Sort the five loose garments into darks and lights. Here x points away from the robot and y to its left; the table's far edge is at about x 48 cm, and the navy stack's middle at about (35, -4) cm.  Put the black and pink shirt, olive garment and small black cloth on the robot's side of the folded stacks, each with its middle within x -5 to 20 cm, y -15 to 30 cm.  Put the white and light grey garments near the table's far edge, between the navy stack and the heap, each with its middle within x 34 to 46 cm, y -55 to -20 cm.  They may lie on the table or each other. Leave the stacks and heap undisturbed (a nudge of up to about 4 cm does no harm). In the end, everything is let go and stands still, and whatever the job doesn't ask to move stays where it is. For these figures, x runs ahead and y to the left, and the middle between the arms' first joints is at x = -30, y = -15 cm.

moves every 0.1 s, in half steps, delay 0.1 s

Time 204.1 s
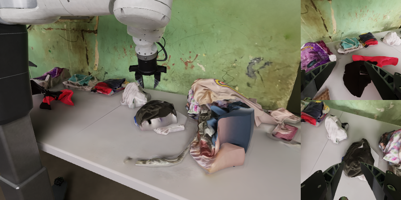C524 R501573446503591542599501489043e501493345 L339565519559558556568502427080e321558413

R503508506501494496500
R504516510501488494500
R500532512499478492500
R503542518498472490500
R501548520496468490500
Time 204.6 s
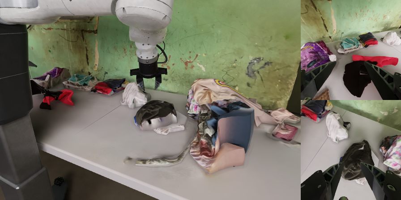C524 R502577448503590543600496501043e502493347 L339565519559558556568502427080e321558413

R502550522496466489500
R499544520498472488500
R498538514499476492500
R498538511497486496500
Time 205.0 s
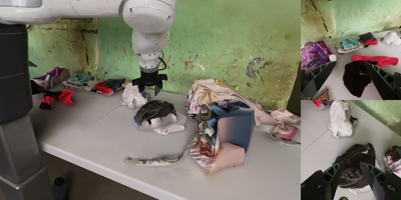C524 R503587452501591542597488523043e504494354 L339565519559558556568502427080e321558413

R500540510
R497540509
R497540505
R498524502500500500460
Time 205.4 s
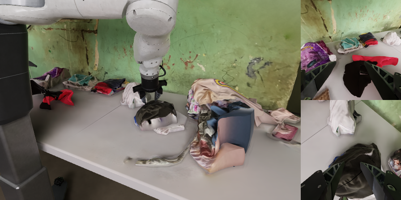C524 R503594453501591541595487527043e505496359 L339565519559558556568502427080e321558413

R498510500500500500460
R501506496498500500471
R496510490496500501489
R496510490498500500490
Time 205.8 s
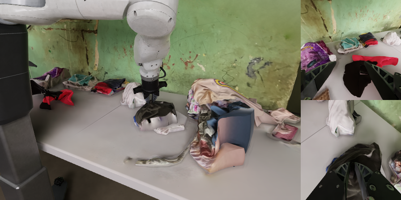C524 R504595455501590543595486526011e505496360 L339565519559558556568502427080e321558413

R495508493498500500490
R495508493498500500490
R495498493
R497488492
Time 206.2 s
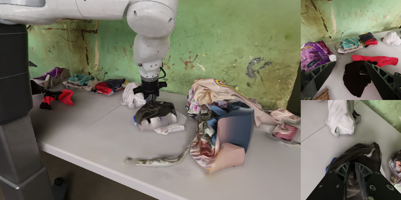C524 R503595454502590543595486526011e505496360 L339565519559558556568502427080e321558413

R497478494
R500470500
R501464506
R501460508
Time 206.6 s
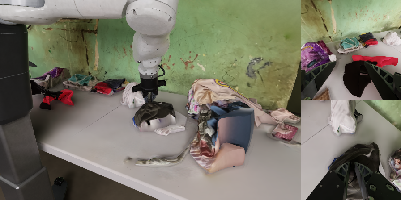C524 R502592452501591540596488527011e505496358 L339565519559558556568502427080e321558413

R501460506
R501460508
R501458508
R499458508
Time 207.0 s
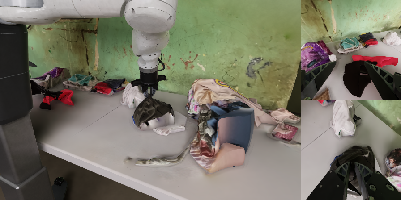C524 R502586452501592540596488527011e504494356 L339565519559558556568502427080e321558413

R500458510
R502458510
R501458508
R501458508
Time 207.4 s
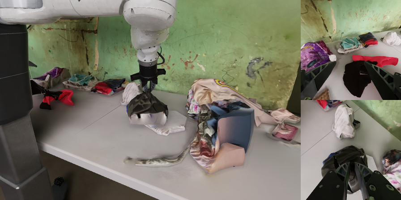C524 R501580452501592540596488527011e504493353 L339565519559558556568502427080e321558413

R499458508
R499458508
R499458508
R501458508
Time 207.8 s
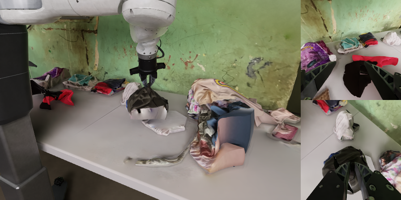C524 R501573452501592540596488527011e503492351 L339565519559558556568502427080e321558413

R501458508
R501458506
R499458508
R499458508
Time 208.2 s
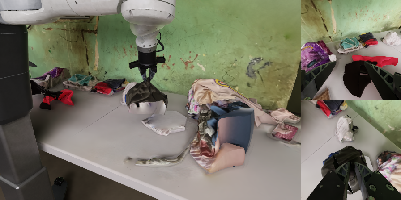C524 R501567452501592540596488527010e503492350 L339565519559558556568502427080e321558413

R501472508
R503484508
R503490506
R503490506
